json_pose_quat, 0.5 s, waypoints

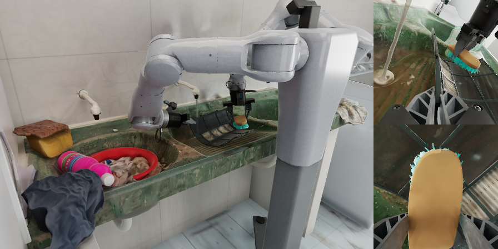R 334 -53 38, -5 -13 -99, 55 83 -13, 51. L 389 168 46, 2 -94 -33, -87 -18 46, 3. Camera -433 753 454, 77 -51 -38, -55 -83 0
{"right": {"position": [0.334, -0.053, 0.038], "rotation": [0.006, -0.287, -0.956, 0.067], "gripper": 0.051}, "left": {"position": [0.389, 0.168, 0.046], "rotation": [0.497, 0.708, -0.405, 0.296], "gripper": 0.003}}

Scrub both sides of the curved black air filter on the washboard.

{"right": {"position": [0.331, -0.054, 0.028], "rotation": [0.015, -0.290, -0.955, 0.069], "gripper": 0.012}, "left": {"rotation": [0.498, 0.708, -0.405, 0.296], "gripper": 0.000}}
